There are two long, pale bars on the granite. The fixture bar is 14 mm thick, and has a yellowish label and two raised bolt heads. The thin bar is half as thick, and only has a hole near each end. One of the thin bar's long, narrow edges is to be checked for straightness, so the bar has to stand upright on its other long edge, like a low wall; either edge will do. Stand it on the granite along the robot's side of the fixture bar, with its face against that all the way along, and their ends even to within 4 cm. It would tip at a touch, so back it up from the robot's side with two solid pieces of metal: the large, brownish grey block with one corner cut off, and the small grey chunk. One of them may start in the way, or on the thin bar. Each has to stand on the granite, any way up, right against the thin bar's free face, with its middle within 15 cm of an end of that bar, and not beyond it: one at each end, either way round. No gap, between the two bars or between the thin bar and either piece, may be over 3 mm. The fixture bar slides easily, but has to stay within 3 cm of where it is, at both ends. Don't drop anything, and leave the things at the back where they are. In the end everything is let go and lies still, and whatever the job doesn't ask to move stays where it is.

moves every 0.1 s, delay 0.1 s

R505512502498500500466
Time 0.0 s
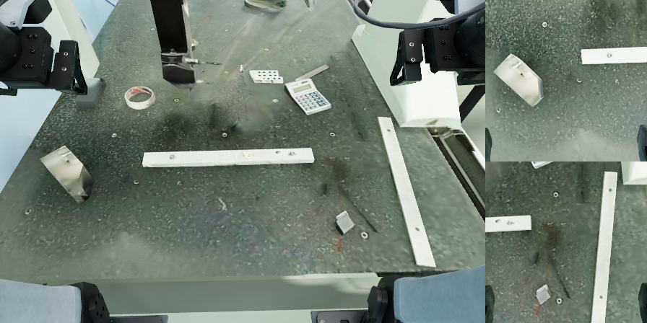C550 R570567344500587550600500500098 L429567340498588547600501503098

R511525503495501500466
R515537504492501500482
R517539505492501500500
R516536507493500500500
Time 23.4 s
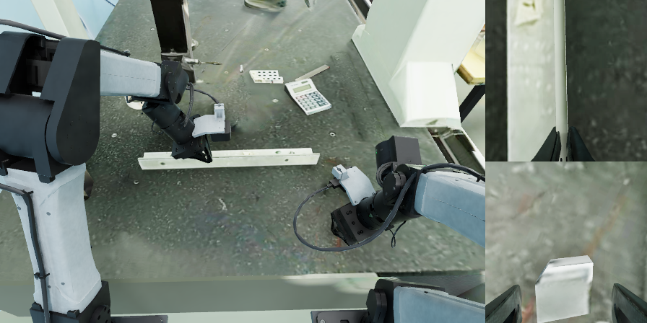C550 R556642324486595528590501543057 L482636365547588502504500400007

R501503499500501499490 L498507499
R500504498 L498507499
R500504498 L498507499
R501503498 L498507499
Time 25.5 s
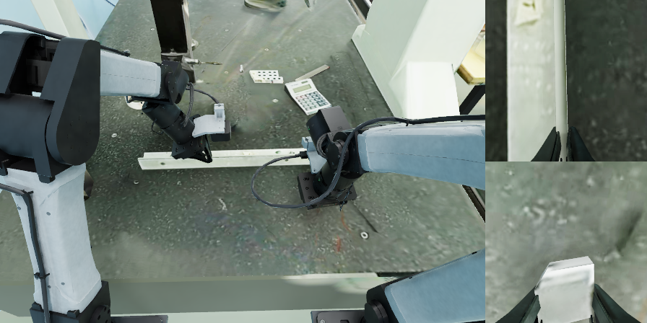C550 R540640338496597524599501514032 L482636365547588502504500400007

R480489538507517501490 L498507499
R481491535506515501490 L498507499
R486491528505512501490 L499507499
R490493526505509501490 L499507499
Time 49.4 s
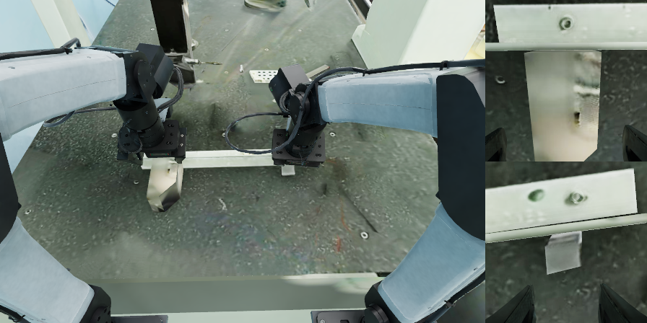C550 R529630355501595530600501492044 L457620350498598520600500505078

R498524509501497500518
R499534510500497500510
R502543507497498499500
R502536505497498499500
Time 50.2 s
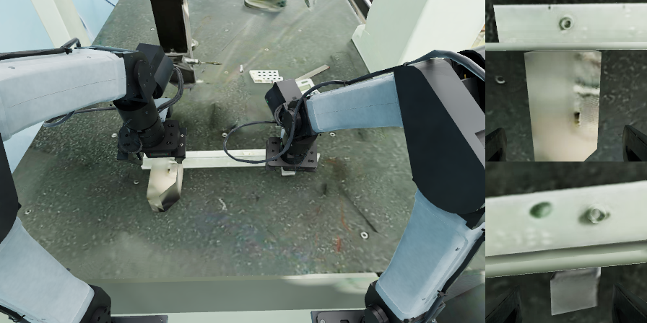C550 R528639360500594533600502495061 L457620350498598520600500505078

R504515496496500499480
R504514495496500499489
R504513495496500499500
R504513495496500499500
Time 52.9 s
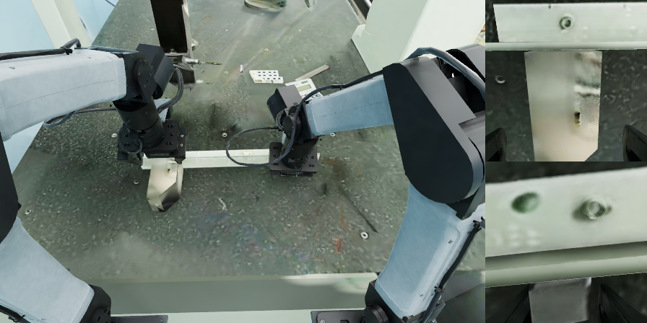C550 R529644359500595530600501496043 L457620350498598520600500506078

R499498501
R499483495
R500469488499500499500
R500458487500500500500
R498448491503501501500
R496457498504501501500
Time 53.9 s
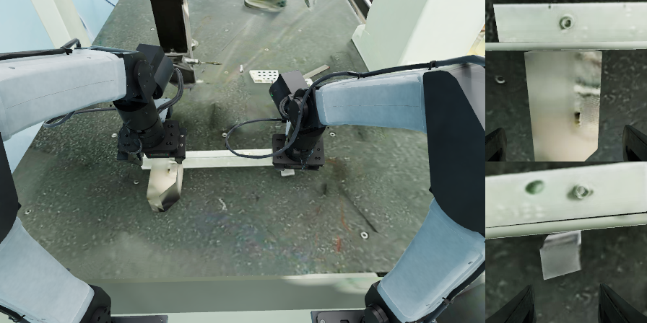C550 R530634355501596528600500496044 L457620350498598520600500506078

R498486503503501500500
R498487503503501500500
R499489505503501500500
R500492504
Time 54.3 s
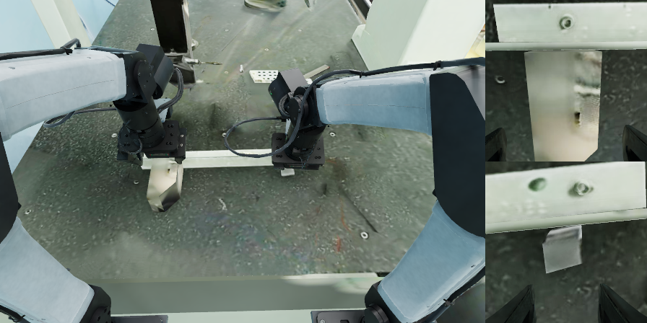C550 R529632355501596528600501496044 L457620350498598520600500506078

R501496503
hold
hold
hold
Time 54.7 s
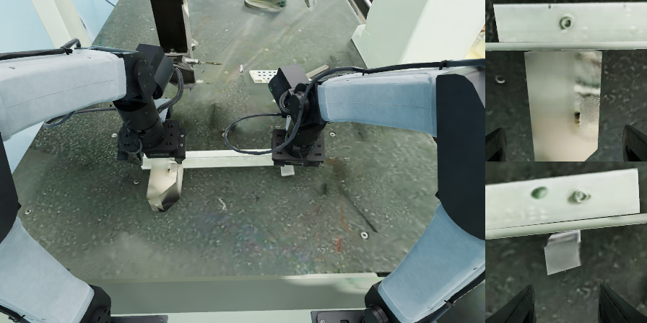C550 R529630355501595530600500495044 L457620350498598520600500506078

hold
hold
hold
hold
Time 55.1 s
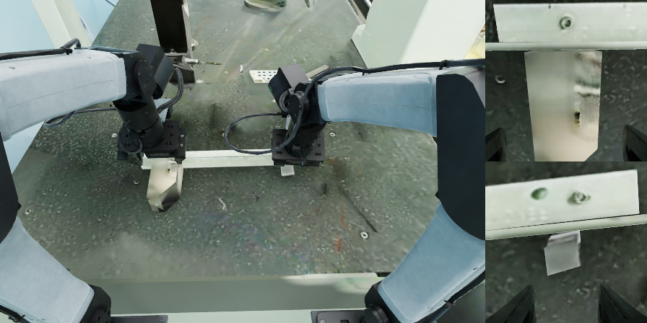C550 R529630355501595530600500495044 L457620350498598520600500506078

hold
hold
hold
hold
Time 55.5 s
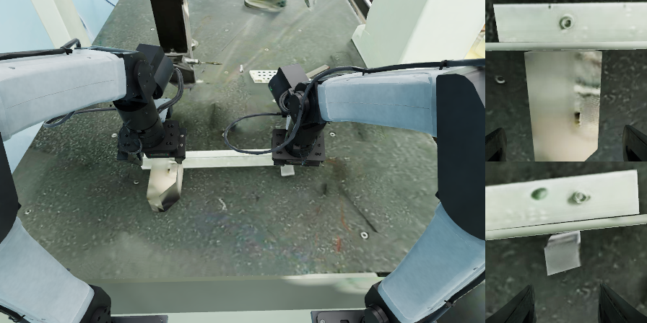C550 R529630355501595530600500495044 L457620350498598520600500506078

hold
hold
hold
hold
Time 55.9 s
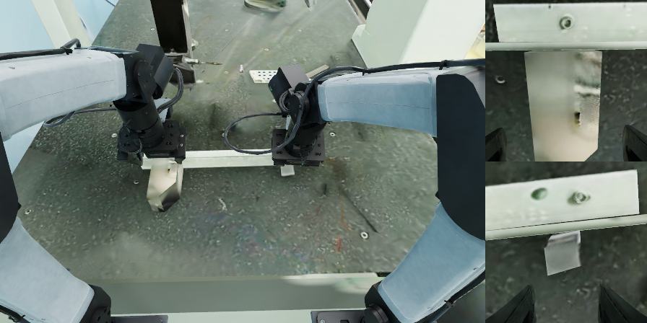C550 R529630355501595530600500495044 L457620350498598520600500506078

done
